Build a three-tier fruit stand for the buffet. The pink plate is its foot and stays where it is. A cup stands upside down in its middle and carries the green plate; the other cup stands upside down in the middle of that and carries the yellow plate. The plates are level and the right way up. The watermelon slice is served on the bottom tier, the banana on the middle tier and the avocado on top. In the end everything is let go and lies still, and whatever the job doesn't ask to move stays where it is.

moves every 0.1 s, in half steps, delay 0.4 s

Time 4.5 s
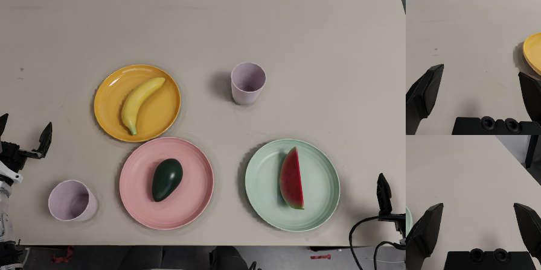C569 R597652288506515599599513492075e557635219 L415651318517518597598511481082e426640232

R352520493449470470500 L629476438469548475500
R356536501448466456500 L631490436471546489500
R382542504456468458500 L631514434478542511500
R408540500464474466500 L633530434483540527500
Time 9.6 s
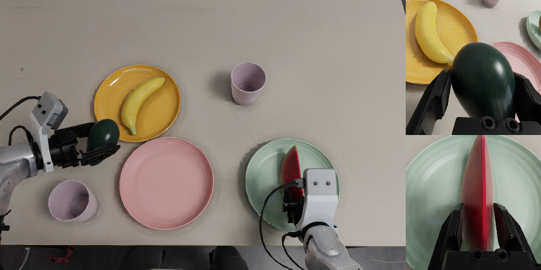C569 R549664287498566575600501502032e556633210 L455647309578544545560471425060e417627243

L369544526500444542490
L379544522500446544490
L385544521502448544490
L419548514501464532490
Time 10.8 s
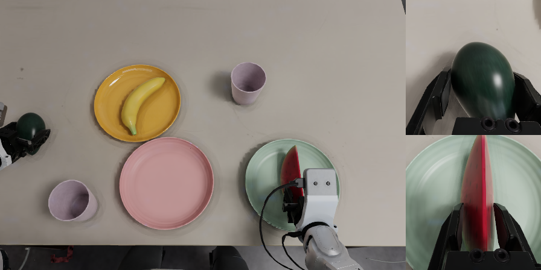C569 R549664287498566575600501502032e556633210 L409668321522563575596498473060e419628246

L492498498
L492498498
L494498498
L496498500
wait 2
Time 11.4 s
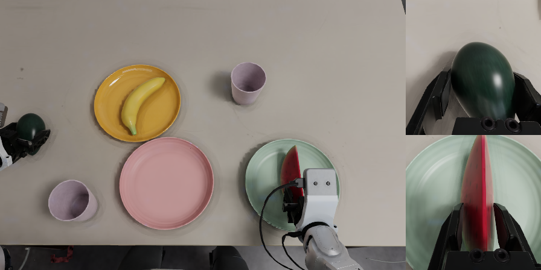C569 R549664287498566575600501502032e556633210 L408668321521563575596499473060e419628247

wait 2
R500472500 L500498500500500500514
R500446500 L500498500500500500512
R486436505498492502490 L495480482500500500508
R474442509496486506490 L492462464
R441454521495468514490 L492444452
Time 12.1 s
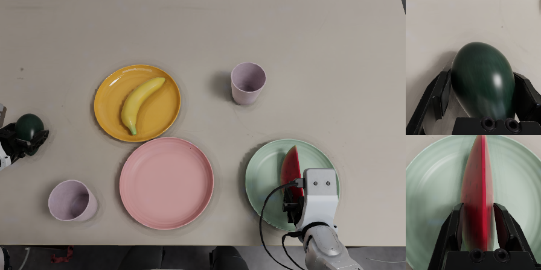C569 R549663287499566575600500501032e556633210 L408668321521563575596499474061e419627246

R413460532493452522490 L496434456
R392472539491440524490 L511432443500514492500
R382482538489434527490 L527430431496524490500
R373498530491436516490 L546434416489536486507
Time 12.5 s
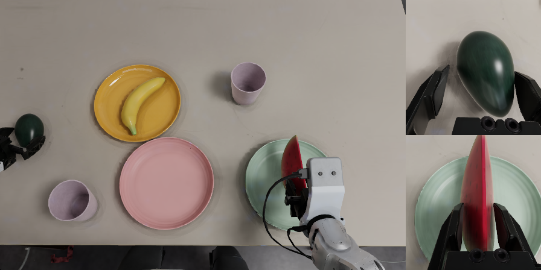C569 R546653289493565576600502508032e560632217 L406666315520565573596500474070e416626241

R373510524494438504490e484488593 L558434411489542482507
R372528512501444488490e472498581 L566438407491550486507
R376542504509450480490 L572442403496554492500
R398544495513462475490 L576456402506556504500
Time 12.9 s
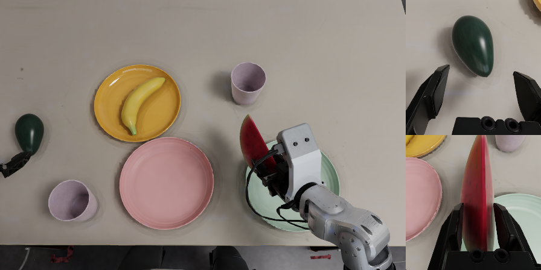C569 R526645297457562566589515543032e562630233 L407656303528568568594496465071e412618230

R424538496515472475490 L578470404515556513500
R462522498509486484490 L564484423519546517500
R484506503508494492490 L553492441519540521500
R498498506 L527498469513522513500
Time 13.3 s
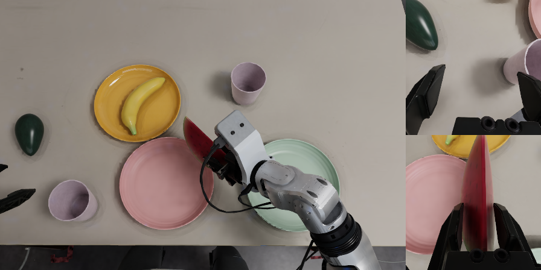C569 R503649299440563549570510571032e557630247 L419648284551570549578485440079e411611219

R498494508 L507500484506508508500
R498492508 L494500494
R500492506 L492502494
R500494506 L492502494
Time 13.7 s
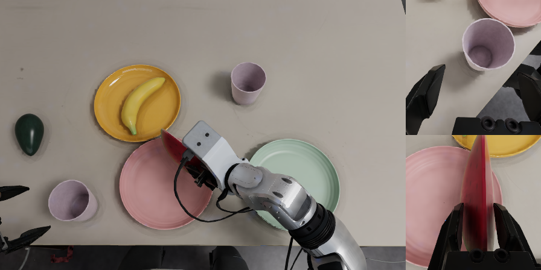C569 R496654298441567546563502578032e553631251 L431646272558570541559497419079e414612209

R500496504 L492502494
R500496504 L494502496
L496502498
hold
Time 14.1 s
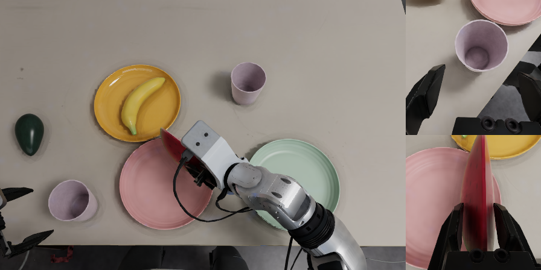C569 R495654298441566547563500578032e553631251 L432645271558570541557500418079e415612207

hold
hold
hold
R500514500 L514518509
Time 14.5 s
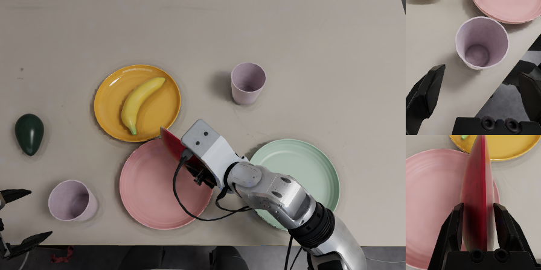C569 R495653299442566547563500578032e553631251 L431646271558571541558500418079e415612207

R500526500498500502490 L529536519
R500538498 L545552526
R502542496 L549560526
R500540498 L545558524
R500540498 L541554520494502500500
R500528498 L526534509494502500500
R498516494 L514520499
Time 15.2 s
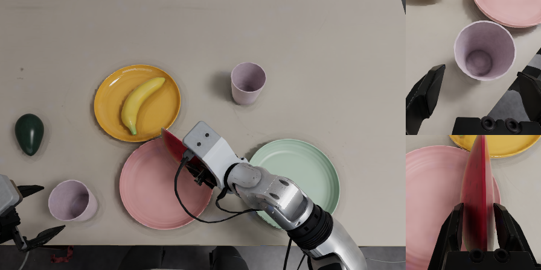C569 R496657299441565547563501577032e554631250 L436651274557570542559501419079e415614209

R498506494 L506508496
R500506494 L504504498
R500506494 L504502500500502500479
R498504494 L504502500500502500479
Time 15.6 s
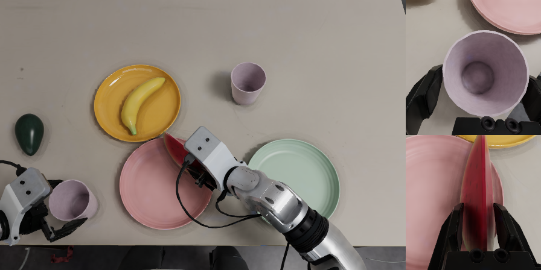C569 R496662299441565548563500577032e554633248 L441658278558571541558500419079e414617214

R500504496 L504500500500502500485
L502500500500502500485
L502500500500500500485
hold
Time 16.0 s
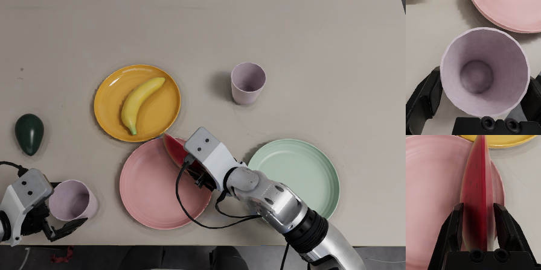C569 R496662299441565548563501577032e554633248 L441659277557571541558499419074e414617214

hold
hold
hold
R500500500500500500514 L500474500
R500500500500500500512 L500448500
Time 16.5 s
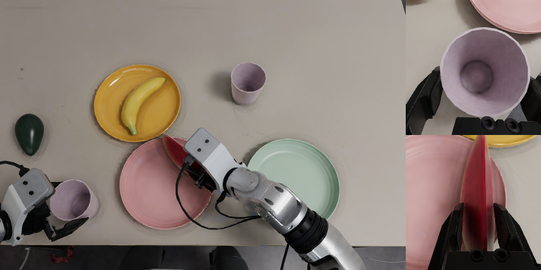C569 R495663299441565547563501578032e554633248 L442659278558571540558499418074e414617214

R515480487500500500508 L506434504502500490490
R529458477 L512434509503500482490
R535438468 L525446515504496462490
R530430467500498506500 L537450518503494446490
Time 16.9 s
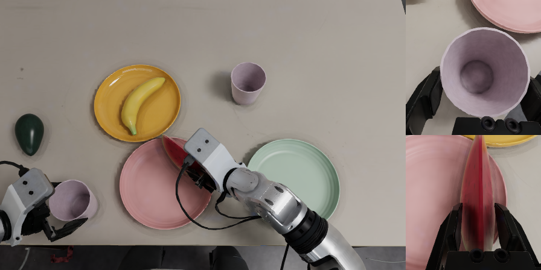C569 R495663299441565547563501578038e554633247 L442658277557572540558499419074e414617214

R515434473497496526507 L543458520503492434490
R497438482498494544507 L545462518503494428490
R480436495497492562513 L547462520502494424490
R476434503499492570509 L547462522502494424490
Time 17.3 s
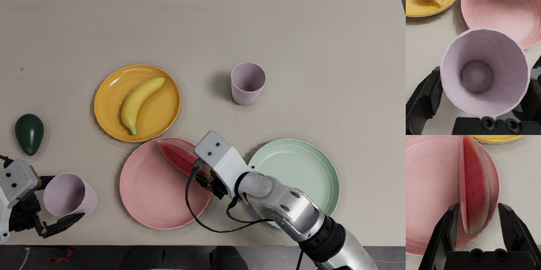C569 R501656295442566547563500578042e558630244 L444648279566563542559492419074e414617214

R474436509497494574513 L551456524502494422490
R474438509498494576510 L551450528502494422490
R474442511498494578512 L554438536504494420490
R476444509496492580508 L556432539502494420490
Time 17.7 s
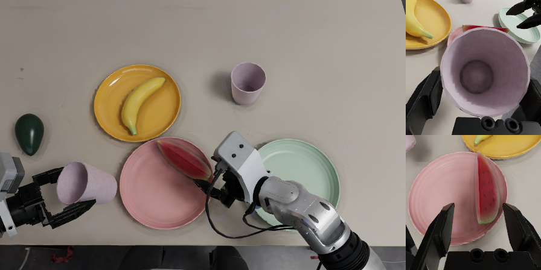C569 R501647291425551543558518579054e561629238 L452641283583529547554469422074e417626216

R478446509494492582509 L556426541502494420490
R480450507492492582505 L556422543500496422490
R480456507490492581505 L548430538503498436490
R482458507488492579500 L540440532504498448490
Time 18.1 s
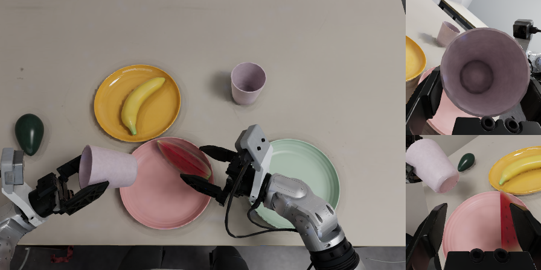C569 R496638292409513538540543581070e557635235 L461632289585487551539449423074e425637220

R486468505489492567500 L525466517501500470490
R490474502491494555500 L514480505501502486490
R494484502495496530500 L508490498
R496490500499496514500 L506490496
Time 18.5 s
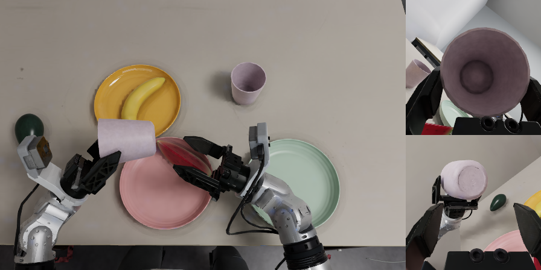C569 R491629294412469535511560580078e547643235 L470621297569453554517438424074e436646226

R498494498500496506500 L506490496
R496494496 L506490496
R496494496 L504490498
R496494496 L504492498
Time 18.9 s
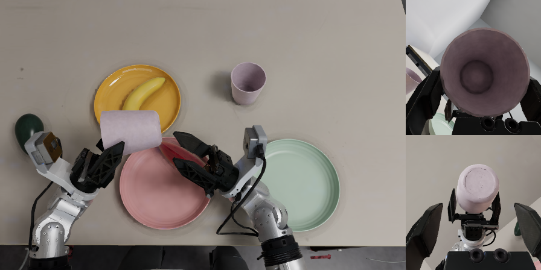C569 R490626295422448535492564577079e539646235 L472619299565448556513436424074e439648228

R496494498 L502496498
R498496498
hold
hold
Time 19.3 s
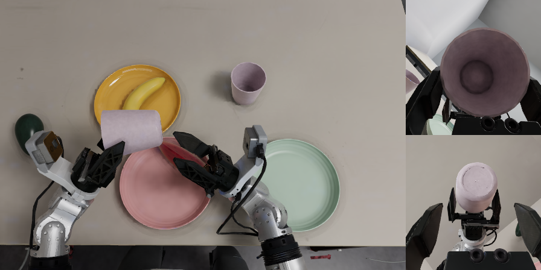C569 R490626295423447535491564577079e539646236 L472618298565446554511436424074e439648228

hold
R486488507500502498500
R473476513
R461468518
R455466518
R459472516
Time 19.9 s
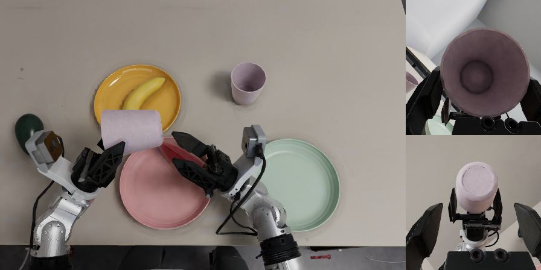C569 R489625295423446534490563577079e539646236 L473617298565446554511437423074e439648228

R465476514
R478488507
R488496503
R496500500500500498467
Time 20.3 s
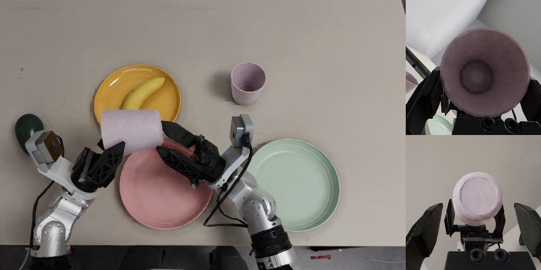C569 R483620298423446535491563577079e536646240 L473617298565446554511437423074e439648228

R496500500500500498467
R496500498500500498480
R498500500500500498487
R498500500500500498487
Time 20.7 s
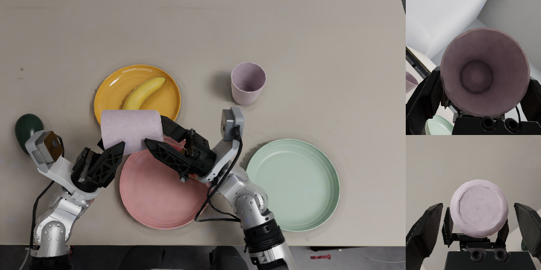C569 R480617299423447535491564577073e534646242 L473617298565446554511437423074e439648228

R498502500500500498487
hold
hold
hold
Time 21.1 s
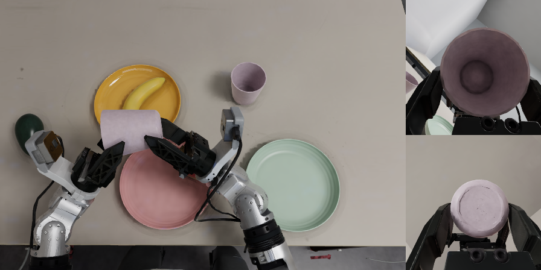C569 R480617299423447535491563577060e534646242 L472617298564446554511437423074e439648228

hold
L502500500500500500514
L502500500500500500509
L502500500500500500507
R502496500
R502496500
R502496500
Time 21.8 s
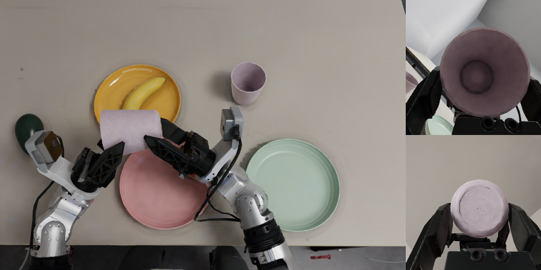C569 R479617299422448535492564576060e534646242 L472617298564446554511437423078e439648228

hold
L481516485
L463530470
L448542462
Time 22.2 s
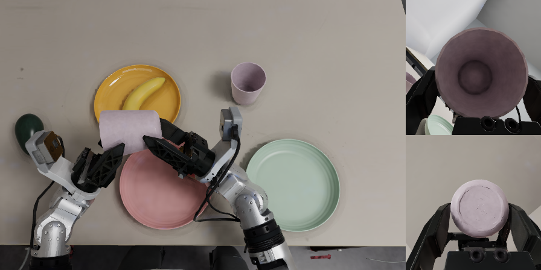C569 R479618299422448535492564576060e534646242 L473617298564445554511437423082e439648228

L444540463
R506520490507496484490 L462540492497494518500
R511542481516492467490 L479540519492492534500
R515566471526486447490 L498540550486488553490
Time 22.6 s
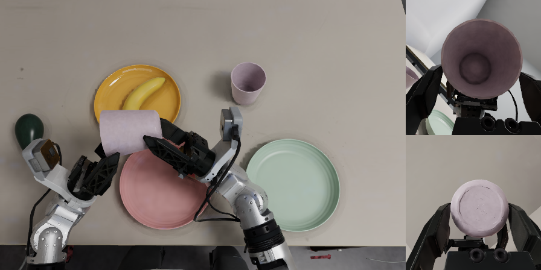C569 R479618299422448535492564577060e534646242 L470621294565446553510436424082e438647225

R514578467529484437490 L507542568483486563490
R512586465529484429490 L512544580481484571488
R513580469531484426490 L514544581479484573493
R505576470526484421490 L506544582479482573492
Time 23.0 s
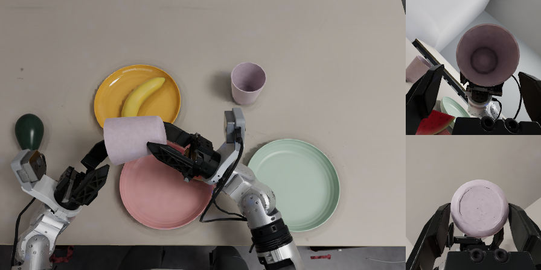C569 R481621297416454530496559581060e538644242 L465628294570456556520436426080e434645223

R499572470520484417490 L498548584479482575495
R488554463518480417490 L478556589480476577494
R480542455514476417490 L464562594478472581500
R474534449508474420490 L452562592480470581500
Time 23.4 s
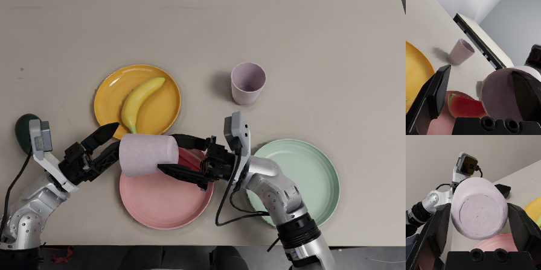C569 R485632294403488519513539591060e548639245 L468636306577495563550443435066e428642233

R479532471510486419490 L462562576475480575500
R500524508515504429490 L460572554473482565500
R502520502509504444490 L460558544480484553500
R508516508504508468490 L471534525487490531500
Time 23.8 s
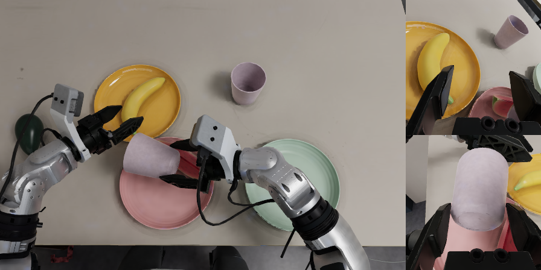C569 R483641290408538511519517597060e553629252 L467644321563537569578466447060e426636247

R511508512501508484490 L479512515495494514500
R511502514500508496490 L486498509
R507496514 L492490508
R505494516 L492488510
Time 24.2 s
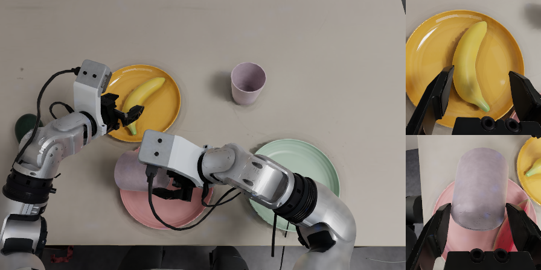C569 R479644287428569510516502599060e547622263 L463655330540564566589491455060e430630260

R505494516502506500490 L492486510
R505494514 L492488508
R504496510 L494492506
R502498504 L496494504
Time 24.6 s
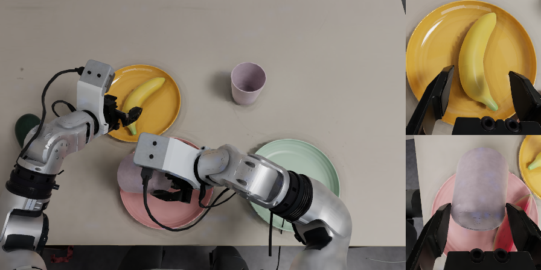C569 R480645286432572511517502599060e546622265 L462657330536568564590493456060e431629261

L496496502
hold
hold
hold
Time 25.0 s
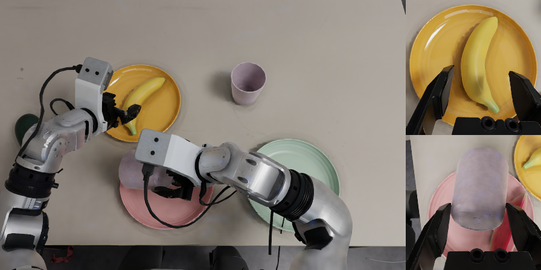C569 R481645288432572512519501598060e546621265 L462656331536567565590494457060e431629262

hold
R500502500503488488490
R500502498507476474490
R502506498510464459490
R506512498508460454490
R506514498510458449490
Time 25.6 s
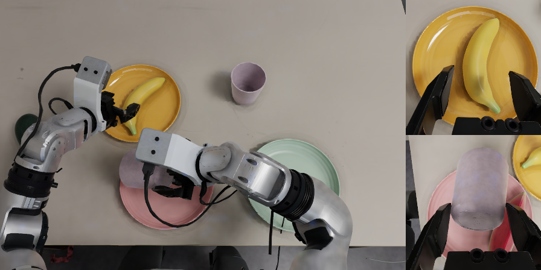C569 R481644288432573513519500598060e546620266 L461655331535567566590494458060e430629262

R508514498510460447490
R510512500510460447490
R512508503510460449490
R510498506510466455490
